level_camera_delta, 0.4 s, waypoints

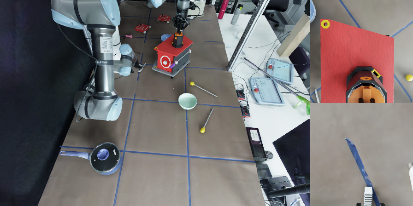R -129 956 1017, 18 89 41, -91 -1 42, 30. L 178 672 1080, -1 100 -1, 76 0 -65, 12. Camera 1024, 1 82 57, 100 -1 0

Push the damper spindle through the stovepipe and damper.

R507531515500500500499 L500517500500500501488
